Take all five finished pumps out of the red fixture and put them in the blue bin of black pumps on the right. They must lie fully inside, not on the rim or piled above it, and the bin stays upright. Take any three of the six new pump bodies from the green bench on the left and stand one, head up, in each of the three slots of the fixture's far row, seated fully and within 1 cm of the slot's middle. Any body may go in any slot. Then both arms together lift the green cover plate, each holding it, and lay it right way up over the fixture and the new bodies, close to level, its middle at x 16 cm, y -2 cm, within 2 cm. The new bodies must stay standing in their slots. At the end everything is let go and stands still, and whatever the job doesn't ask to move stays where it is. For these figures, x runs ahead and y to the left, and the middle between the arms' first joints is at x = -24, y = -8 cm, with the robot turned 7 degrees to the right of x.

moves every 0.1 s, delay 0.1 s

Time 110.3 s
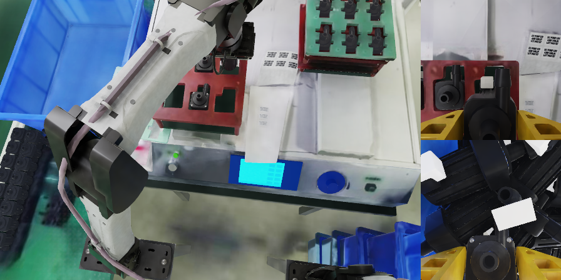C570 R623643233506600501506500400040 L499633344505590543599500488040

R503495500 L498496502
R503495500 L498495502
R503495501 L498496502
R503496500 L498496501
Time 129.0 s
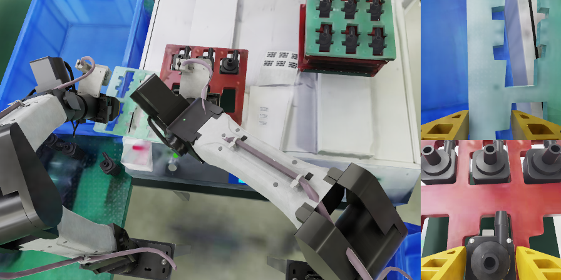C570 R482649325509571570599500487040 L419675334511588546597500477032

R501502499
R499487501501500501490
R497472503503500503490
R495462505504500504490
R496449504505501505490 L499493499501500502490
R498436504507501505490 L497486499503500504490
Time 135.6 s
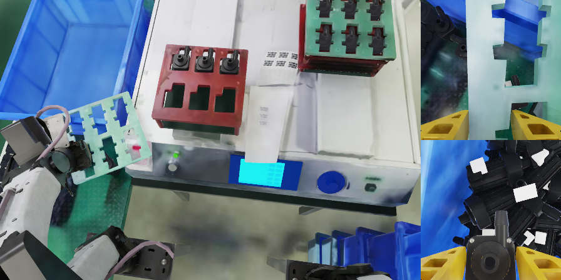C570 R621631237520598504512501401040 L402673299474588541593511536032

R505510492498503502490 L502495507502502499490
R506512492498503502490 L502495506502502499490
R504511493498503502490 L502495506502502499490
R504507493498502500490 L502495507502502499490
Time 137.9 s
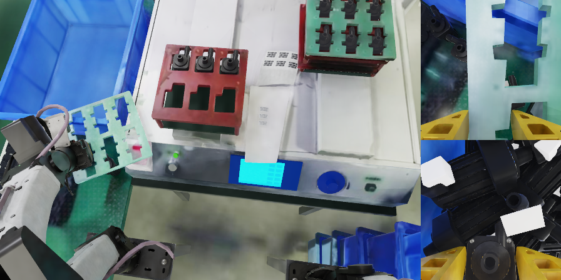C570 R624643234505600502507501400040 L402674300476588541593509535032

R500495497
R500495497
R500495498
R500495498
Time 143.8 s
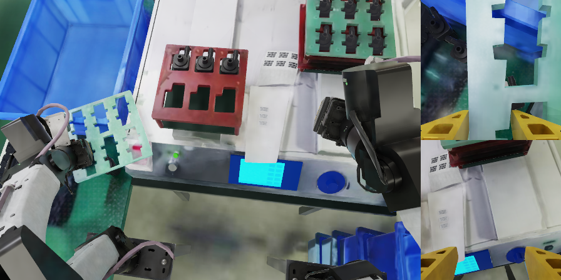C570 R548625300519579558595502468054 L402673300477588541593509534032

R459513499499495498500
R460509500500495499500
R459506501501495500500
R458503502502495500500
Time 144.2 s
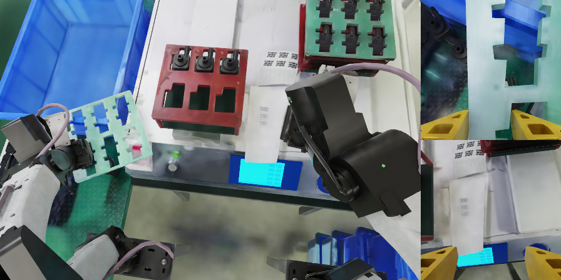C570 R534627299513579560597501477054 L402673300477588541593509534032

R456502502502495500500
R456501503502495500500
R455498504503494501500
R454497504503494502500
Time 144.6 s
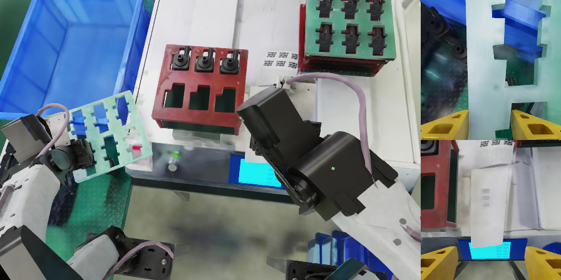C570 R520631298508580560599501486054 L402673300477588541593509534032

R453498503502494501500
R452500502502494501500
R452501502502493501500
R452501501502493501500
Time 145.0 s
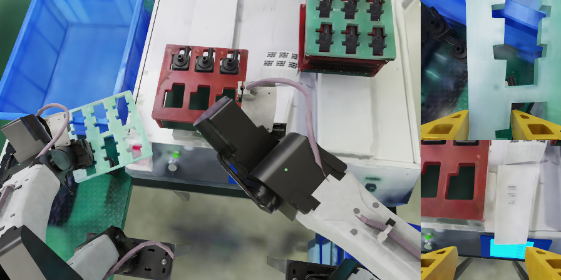C570 R506632297502579561600502495054 L402673300477588541593509534032

R452501501502493500500
R451502501502493500500
R451503500502493500500
R451503500502493500500
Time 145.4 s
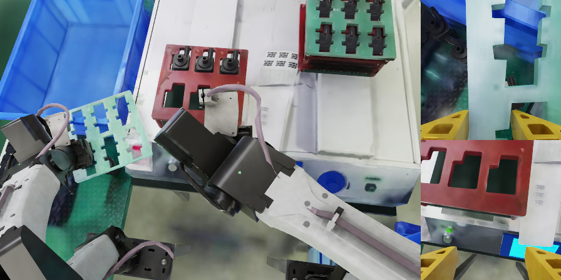C570 R491634296496579561600502504054 L402673300477588541593509535032

R451504500502492500500
R451506501502492501500
R452507500502492500500
R453512502501491500500
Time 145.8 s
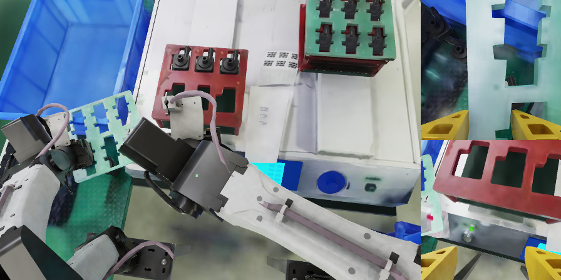C570 R477637296490579561599503512054 L402673300477588541593509535032

R453516503501490500500
R455520504500490500500
R456525504499489500500
R457528505499488500500
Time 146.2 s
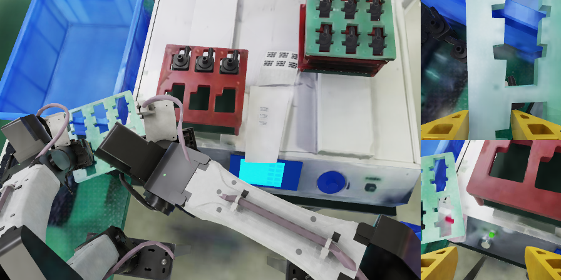C570 R465642298484578561598505519054 L402673300477588541593509535032

R459530505499488500500
R461532506499489500500
R465531506499490500500
R469528505498492499500
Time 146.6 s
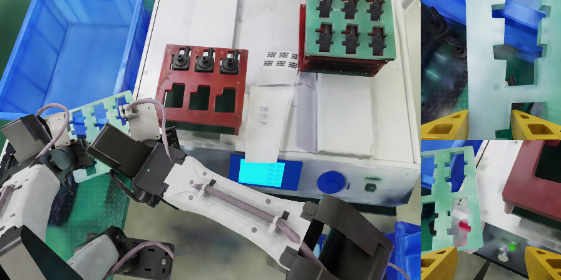C570 R454652301478577560596507526054 L402673300477588541593509535032

R475522504498493499500
R478517506499494500500
R481515506500495500500
R482514505500496499500
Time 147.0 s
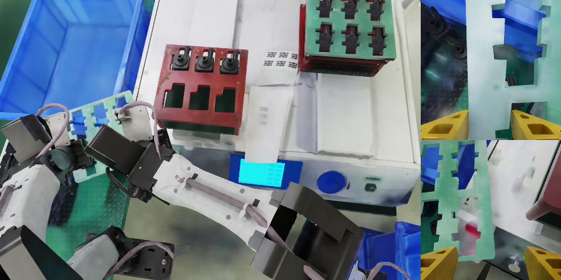C570 R449659303475578558595508530054 L402673300477588541593509535032

R488514502499496498500
R491513500499497498500
R493512499499497498500
R495514498499497497500
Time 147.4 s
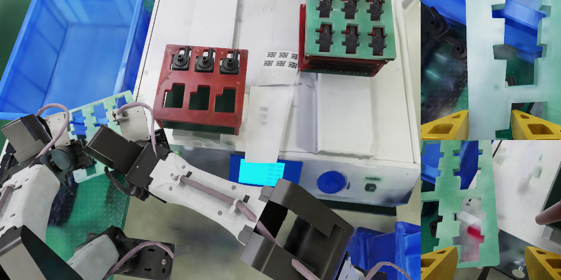C570 R448661303475578558595507531054 L402673300477588541593509535032

R497517497498497497500
R498518497498497496500
R498518497498497496500
R499518496498497496500
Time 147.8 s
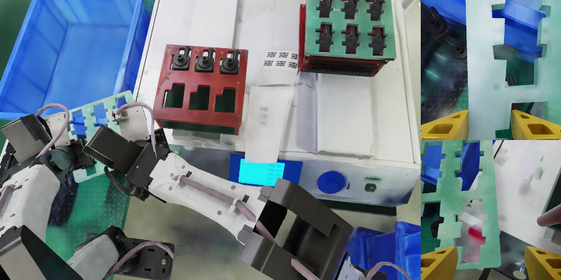C570 R447661303475577558595508531054 L402673300477588541593509535032

R499518496498498496500
R499518496498498496500
R499517496497498496500
R499517496497498496500
R499517496498498496500
R499517496498498496500
R499517496498498496500
R499517496498498496500
R499517496498498496500
R499514497498498497500
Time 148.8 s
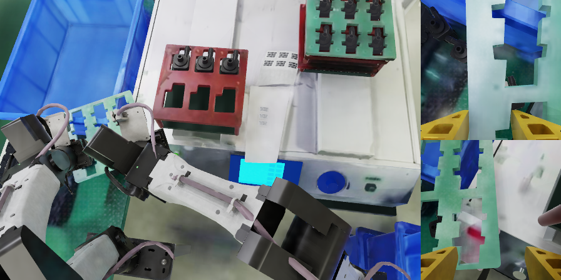C570 R447663303476578557595507531054 L402673300477588541593509535032

R499508498499498498500
R499502499
hold
hold
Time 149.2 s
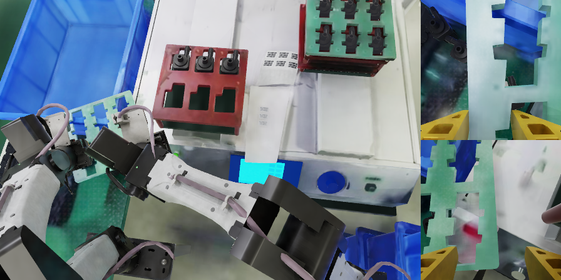C570 R448665303477579557595505532054 L402673300477588541593509535032

hold
hold
R499507502499499500487
R499513505499499500487
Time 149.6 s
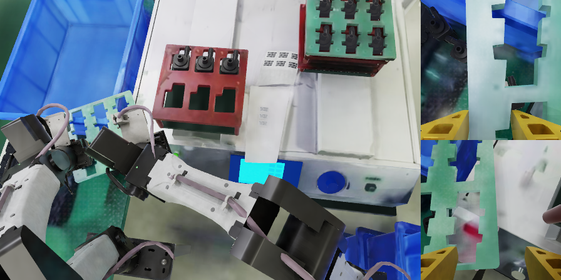C570 R447665303476579556594505533051 L402673300477588541593509535032

R499513504499499500493
R501514504
R502513504
R502511504
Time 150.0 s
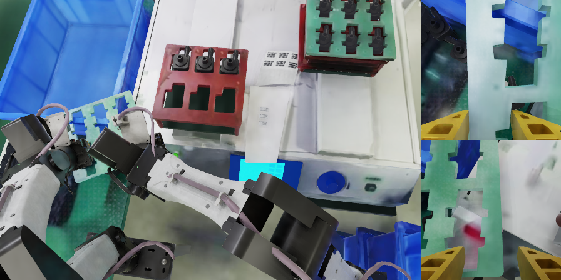C570 R446669304475579555594506534042 L402673300477588541593509535032

R503511503
R503511503
R502510503
R503509502
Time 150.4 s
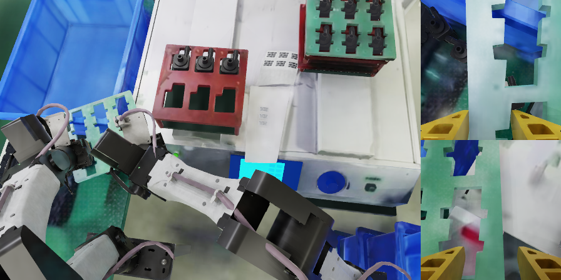C570 R446672304475579555594506534042 L402673300477588541593509535032

R503509502
R503509502
R503509502
R503507502
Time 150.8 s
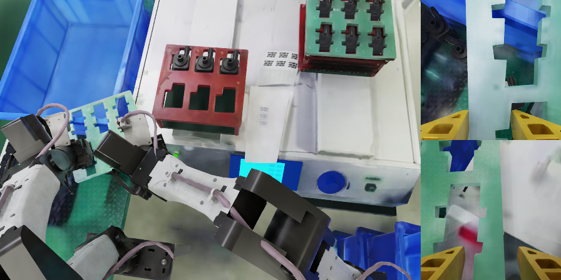C570 R446674304475579555594506534042 L402673300477588541593509535032

R503504502
R502502502
R502502502
R502502502
R502502502
R502502502
R502502502
R502502502
R502501502
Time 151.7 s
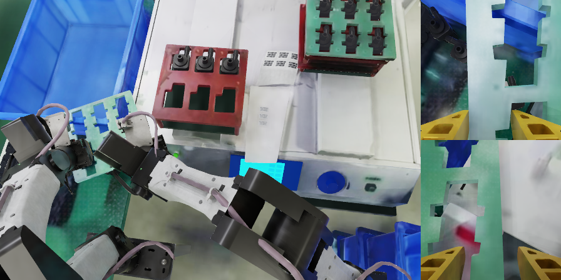C570 R446675304475580555594506534042 L402673300476588541593509535032

hold
hold
hold
hold
R498500499500500500460
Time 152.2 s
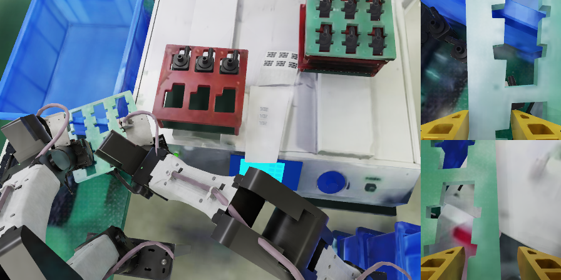C570 R447675305475580555594505534042 L402673300476588541593509535032

R497500498500499500460
R500501499501500498476
R500500500501500498476
R500501500501500498476
R500500500
R494480503502500501490 L495484505503500502490
R488460505504500504490 L491467510506500504490
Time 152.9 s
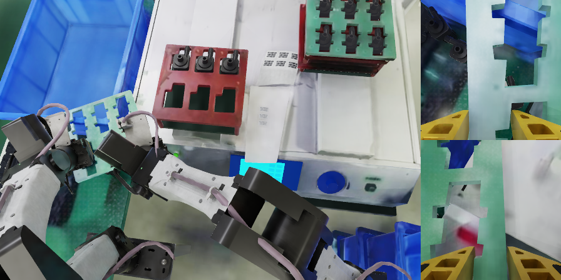C570 R446675304474580555594507534025 L403673300477588541593508535032

R488449506505500504490 L492456511506501503490
R491443506506501503490 L494452510507501503490
R496436503505501501490 L498448508506501500490
R499430503505501500490 L501445506505501498490
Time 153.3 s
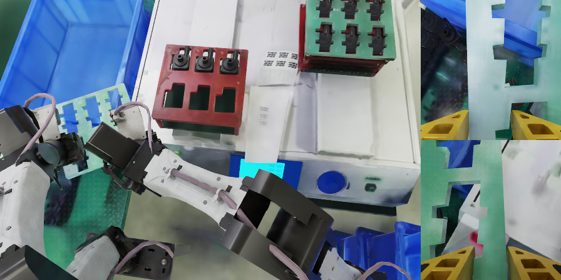C570 R444666305474580554594507535025 L401663301475588541593510535032

R500425503505501500490 L501440506506502498490
R501423504506501500490 L500439506507502498490
R504429504506502499490 L504444508506502497490
R507434504506503498490 L507449510505503497490
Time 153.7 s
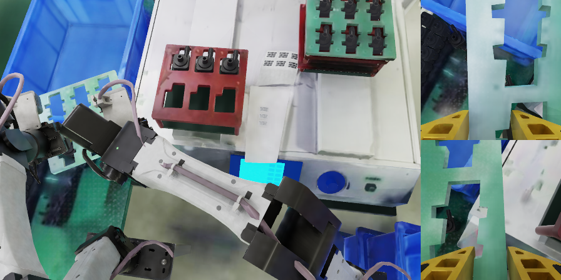C570 R445648304477582553594504535025 L402647300478589540593507536032

R520451505505506499490 L519462517505507497490
R532469505504509499490 L528477523504509498490
R540482502502510498490 L535488523502510498490
R543487501502510498490 L539493523501510497490
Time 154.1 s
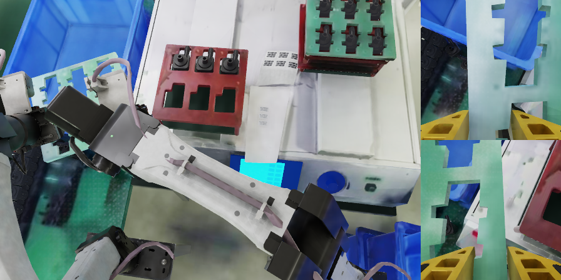C570 R450637306481581556596501530025 L407636304482588544595504530032

R542489502502510499490 L539494524501510498490
R542490503502510499490 L539494524501510498490
R541490503502509499490 L539495525501509498490
R541490503503509499490 L539494525502509498490
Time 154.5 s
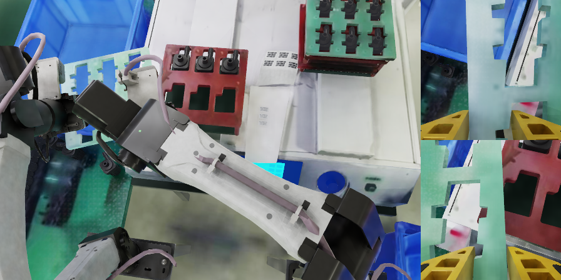C570 R463636307489581557598501518025 L420636310488588545598504518032

R541490504503509499490 L540494525502509498490
R541489504503509499490 L541494526502509498490
R541489504503510498490 L541493526502509498490
R541489504503510498490 L541494526502510498490
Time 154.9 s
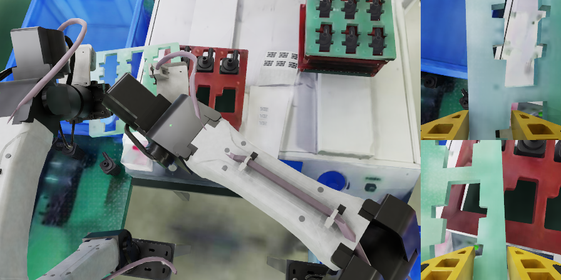C570 R475635309495581558600501507025 L433635317493589546600504507032

R540489504503510498490 L541494526502509498490
R541490504502510498490 L543495525502509498490
R541490503502510498490 L543495525502509497490
R540492503503509499490 L543496525502509498490
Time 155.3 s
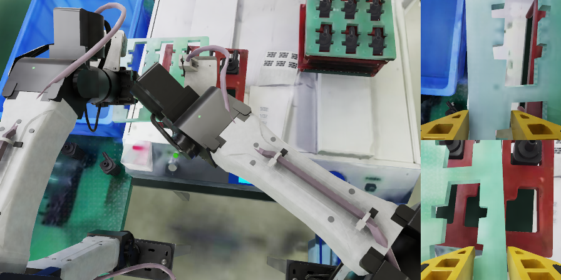C570 R487635311502581558600501496025 L446635324499589546600503496032

R536493503503509499490 L540497524502509498490
R531493503502507499490 L533497521502507498490
R521495502502504499490 L521504514500504498490
R514497501503502499490 L514509509499502499490
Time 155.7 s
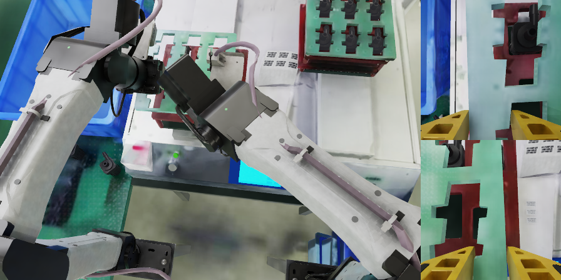C570 R497636314507581558599500486025 L457636330504589546599503487032

R511498501503501499490 L509513505
R509496500 L507512503498501499490
R508497500502500498490 L505512502
R507499499 L505513501
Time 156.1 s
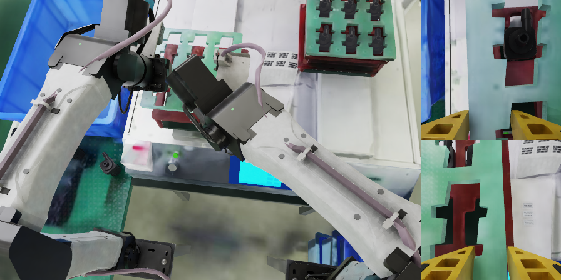C570 R499637315508581558599501485025 L459637332504589546599503485032

R507501499500500497490 L505514501
R506503499 L504514500
R506505499500500497490 L504514500
R506507500499500497490 L504516500
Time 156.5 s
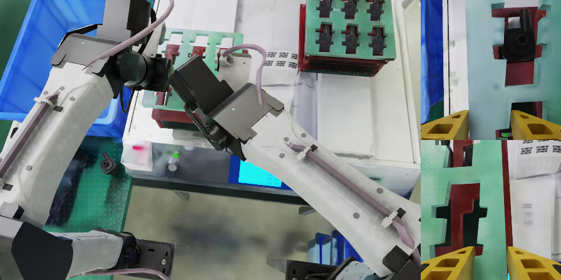C570 R499638315508581558599501484025 L460638333504589546599503485032

R506506499499500497490 L503514499
R505504498499499497490 L503513498
R505504498499499497490 L502512498
R504504498499499497490 L502512498
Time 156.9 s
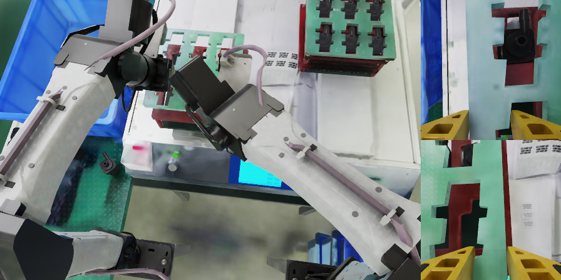C570 R499639316509581558599501484025 L460639333505589546599503484032

R504503498499499497490 L502512498
R504503498499499497490 L502512498
R504503498499499497490 L502512498
R504502498499500497490 L502510498
R503501498 L501508499
